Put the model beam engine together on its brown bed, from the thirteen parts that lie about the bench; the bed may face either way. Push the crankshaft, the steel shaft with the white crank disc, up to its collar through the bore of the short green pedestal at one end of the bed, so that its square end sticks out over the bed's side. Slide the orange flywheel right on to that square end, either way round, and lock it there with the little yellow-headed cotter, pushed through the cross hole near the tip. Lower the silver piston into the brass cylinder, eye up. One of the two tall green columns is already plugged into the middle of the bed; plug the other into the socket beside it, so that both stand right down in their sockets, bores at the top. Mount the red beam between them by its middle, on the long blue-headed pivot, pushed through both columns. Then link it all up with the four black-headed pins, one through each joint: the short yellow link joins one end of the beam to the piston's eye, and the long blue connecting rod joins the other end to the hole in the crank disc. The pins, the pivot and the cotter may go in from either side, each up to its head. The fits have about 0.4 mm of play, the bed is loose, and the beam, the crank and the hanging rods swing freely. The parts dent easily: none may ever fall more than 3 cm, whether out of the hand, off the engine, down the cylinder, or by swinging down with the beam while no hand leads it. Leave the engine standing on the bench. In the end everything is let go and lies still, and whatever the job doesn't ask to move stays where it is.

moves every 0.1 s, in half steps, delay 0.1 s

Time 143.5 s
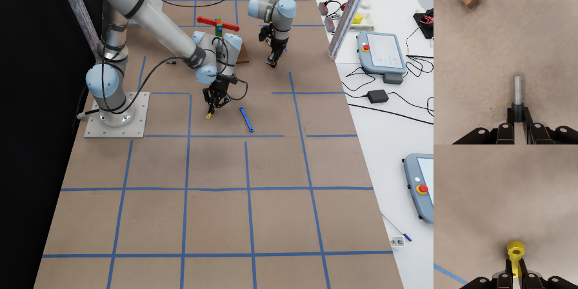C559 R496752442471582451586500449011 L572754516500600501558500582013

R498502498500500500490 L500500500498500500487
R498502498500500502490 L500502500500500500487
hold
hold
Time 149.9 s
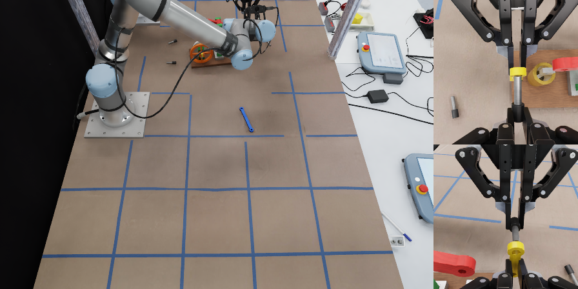C559 R539718540488557581599500515011 L537714552506595468401501487013

L498498498522500504490
L498488498540500508490
L500480498554500509490
L500482498546500508490
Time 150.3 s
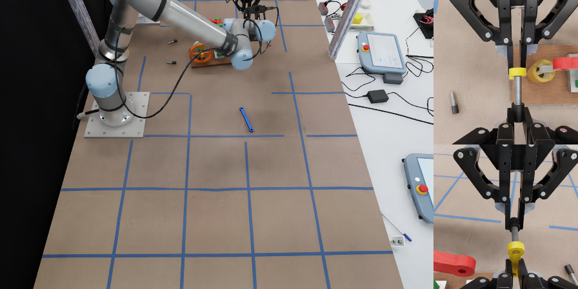C559 R539718540488557581599500515011 L537714552504597476401501487013

L500488498534500506490
L500494498520500502490
L500498498510500502490
hold
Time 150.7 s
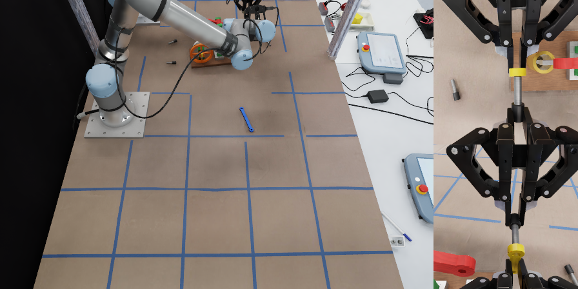C559 R539718540488557581599500515011 L537712552502600492401501487013

hold
hold
hold
hold
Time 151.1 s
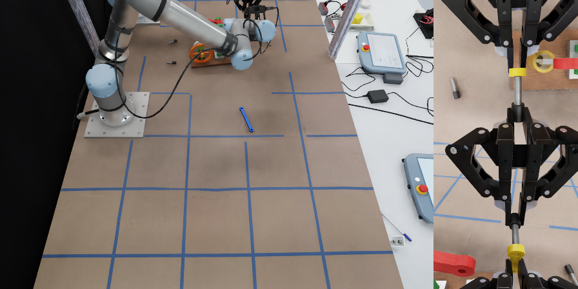C559 R539718540488557581599500515011 L537712552501600493401501487013

L498502502
L498502504
L498502508
L498500510
L498500510
L498500508
L498502506
L498502504
L498502504
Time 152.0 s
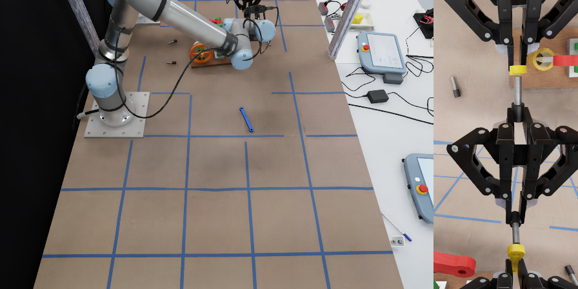C559 R539718541488557581599500515011 L537712553501600493401501487013

hold
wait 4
L500502498496498498490
L500504496492498498490
L500504496488498498490
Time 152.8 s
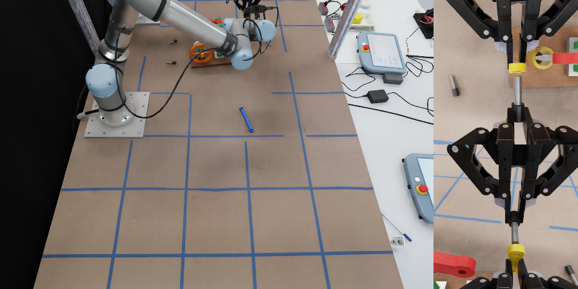C559 R539718541488557581599500515011 L536712553501600493401500487013

L500504496486498498490
L502504494488498498490
L502502494492500498490
L502502494
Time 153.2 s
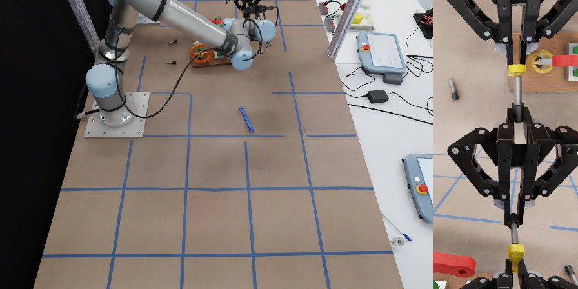C559 R539718541488557581599500515011 L536712553502599487401500486013

L502500494
L500502496
hold
L500502498
